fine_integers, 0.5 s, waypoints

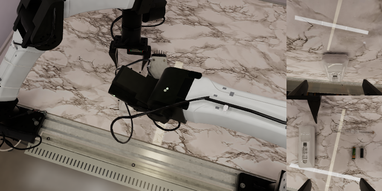R 149 -17 140, 50 9 -86, 23 -97 3, 69. L 258 96 61, -43 -7 -90, 22 -97 -4, 79. Camera -101 -39 701, 39 9 -92, 28 -96 2
14900,-1741,14026,-29757,-3509,-8200,6901,25805,9646,6058,30274,3533,-6959,7886

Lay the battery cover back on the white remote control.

14888,-1367,14044,-29693,-3620,-8229,6982,26413,9924,9986,30035,3361,-6995,8004
